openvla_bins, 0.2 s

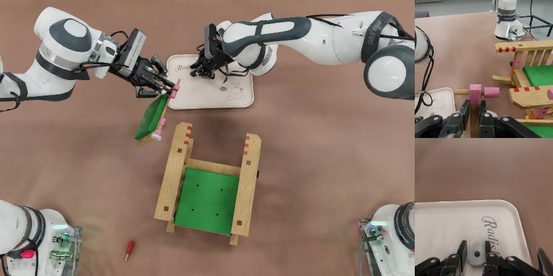R -47 -246 1176, -73 26 63, -2 -93 36, 25. L -100 -133 903, 81 41 41, -29 90 -32, 14. Camera 1034, -2 -35 -94

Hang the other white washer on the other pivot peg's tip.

128 128 128 128 128 128 0 128 128 128 128 128 128 0
